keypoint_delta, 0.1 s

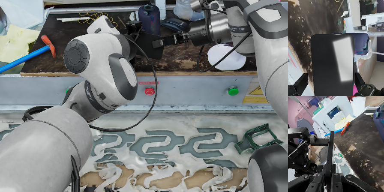R 1 556 642, -93 34 14, 33 57 75, 11. L -55 566 651, 32 58 75, 23 -81 53, 88. Camera 1031, -6 79 61, 100 8 0

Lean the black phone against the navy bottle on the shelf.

R506520529506510505498495490 L484483477502495502500503498
